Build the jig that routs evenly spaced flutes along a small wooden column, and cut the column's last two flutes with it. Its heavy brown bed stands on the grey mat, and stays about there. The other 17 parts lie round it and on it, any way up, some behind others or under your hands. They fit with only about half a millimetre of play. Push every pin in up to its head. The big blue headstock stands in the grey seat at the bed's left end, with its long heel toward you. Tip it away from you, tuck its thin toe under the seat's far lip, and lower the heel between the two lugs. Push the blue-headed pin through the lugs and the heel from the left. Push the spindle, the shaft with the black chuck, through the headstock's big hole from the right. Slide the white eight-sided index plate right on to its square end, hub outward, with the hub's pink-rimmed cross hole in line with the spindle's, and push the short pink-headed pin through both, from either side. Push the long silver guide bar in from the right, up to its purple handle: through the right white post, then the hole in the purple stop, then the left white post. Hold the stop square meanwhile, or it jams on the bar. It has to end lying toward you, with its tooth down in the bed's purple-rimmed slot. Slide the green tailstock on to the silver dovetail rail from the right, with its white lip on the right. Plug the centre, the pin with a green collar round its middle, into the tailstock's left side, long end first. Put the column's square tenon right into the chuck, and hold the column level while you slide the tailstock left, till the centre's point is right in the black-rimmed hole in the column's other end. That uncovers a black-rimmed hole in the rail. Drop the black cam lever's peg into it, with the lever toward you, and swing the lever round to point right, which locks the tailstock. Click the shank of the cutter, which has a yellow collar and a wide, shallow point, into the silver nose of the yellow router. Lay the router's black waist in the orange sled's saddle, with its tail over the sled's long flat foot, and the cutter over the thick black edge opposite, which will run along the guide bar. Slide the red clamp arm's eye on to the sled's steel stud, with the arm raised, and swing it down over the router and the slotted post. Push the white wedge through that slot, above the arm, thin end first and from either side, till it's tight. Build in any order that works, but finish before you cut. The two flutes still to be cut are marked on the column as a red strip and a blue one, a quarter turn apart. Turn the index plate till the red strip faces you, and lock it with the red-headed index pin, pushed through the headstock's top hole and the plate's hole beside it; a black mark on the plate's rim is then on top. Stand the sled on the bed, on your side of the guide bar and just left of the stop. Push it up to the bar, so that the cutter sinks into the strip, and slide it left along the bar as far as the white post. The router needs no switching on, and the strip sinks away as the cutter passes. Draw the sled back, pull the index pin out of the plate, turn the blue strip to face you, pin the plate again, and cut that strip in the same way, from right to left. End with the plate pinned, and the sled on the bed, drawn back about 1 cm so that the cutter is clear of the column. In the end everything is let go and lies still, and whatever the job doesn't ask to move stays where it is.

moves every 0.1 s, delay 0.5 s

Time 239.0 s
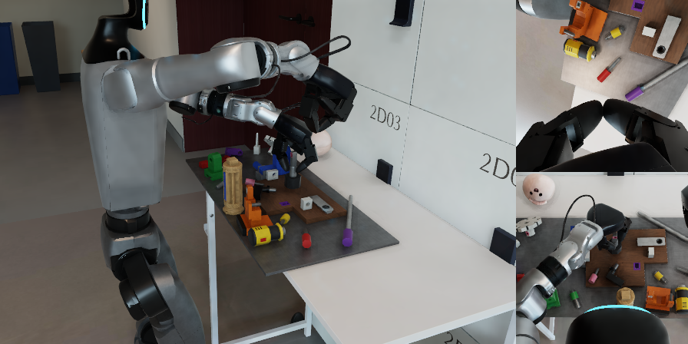C524 R528576468482597484578524558000e490535425 L519613509489597477593503464015e456576533

hold
hold
L500503500
L500506500499500501490
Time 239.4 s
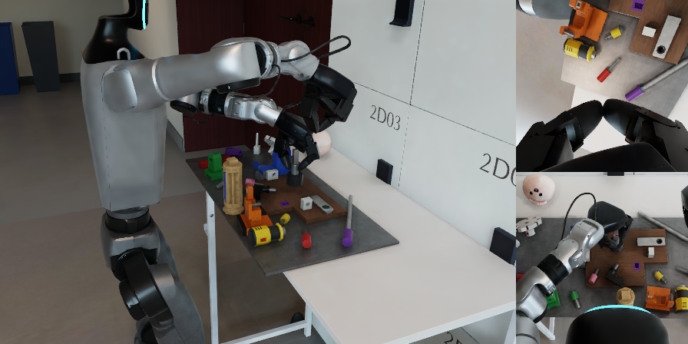C524 R528576468482597484578524558000e490535425 L520612509490597477593501464015e457575532

L499509500
L499510501
L499509500
L498511501
L498508501
L497506501
L497505501
